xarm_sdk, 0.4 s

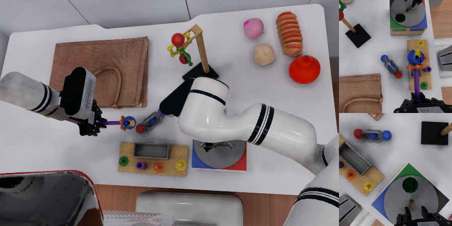R 246 -171 131, 0 0 -100, 68 -73 0, 27. L 275 126 208, -2 -16 -99, -100 1 1, 9. Camera 134 -204 831, 25 23 -94, 5 -97 -22
right.set_servo_cartesian([246.4, -170.8, 131.2, 180.0, 0.1, 42.9])
right.set_gripper_position(429)
left.set_servo_cartesian([274.9, 126.1, 207.5, 179.2, -9.0, -90.6])
left.set_gripper_position(143)

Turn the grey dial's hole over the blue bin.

right.set_servo_cartesian([246.6, -170.4, 131.4, 180.0, 0.1, 42.8])
right.set_gripper_position(422)
left.set_servo_cartesian([278.2, 126.8, 207.5, 179.8, -8.9, -90.6])
left.set_gripper_position(0)
